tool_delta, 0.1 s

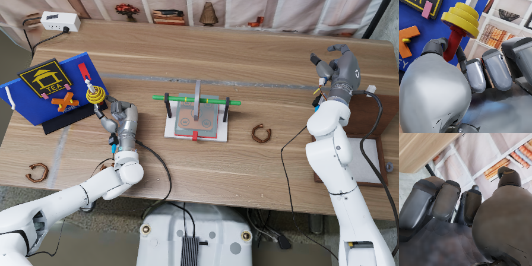R 353 733 555, -30 61 73, -93 0 -37, 42, tips -64 -138 232, -63 -193 232, -28 -136 138, -7 -141 132, 7 -153 121. L -340 915 507, -75 -46 48, 54 0 84, 15, tips -61 155 218, -62 181 219, -32 148 126, -15 158 120, 5 161 111. Camera 1036, 0 92 39, 100 0 0

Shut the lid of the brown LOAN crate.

R548459474514502512499 L499500499500500500485t500500500i500500500
